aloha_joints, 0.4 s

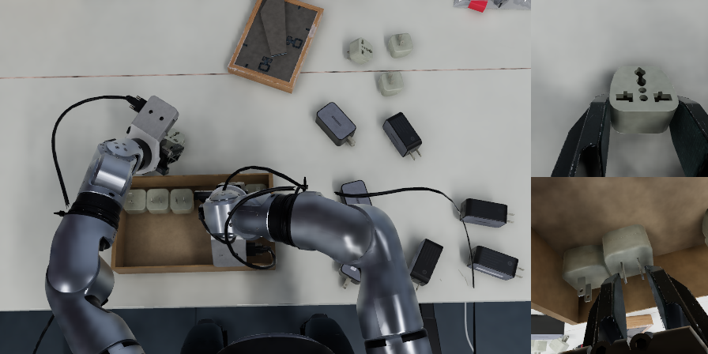R joints -105 -10 109 20 -14 -6 54, 313 58 41, 43 -1 -90, 0 100 0, 20. L joints -72 47 -65 43 -56 37 -28, 414 163 20, 48 -34 -81, -57 -82 0, 36. Camera 54 11 917, 31 -1 -95, -2 -100 0
[-1.253, 0.819, -1.142, 0.753, -0.982, 0.643, -0.487, 0.44, -1.836, -0.173, 1.901, 0.353, -0.239, -0.099, 0.940, 0.25]

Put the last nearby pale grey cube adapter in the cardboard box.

[-1.328, 0.898, -1.116, 0.695, -1.050, 0.767, -0.622, 0.31, -1.892, -0.288, 1.851, 0.183, -0.236, -0.042, 0.943, 0.24]
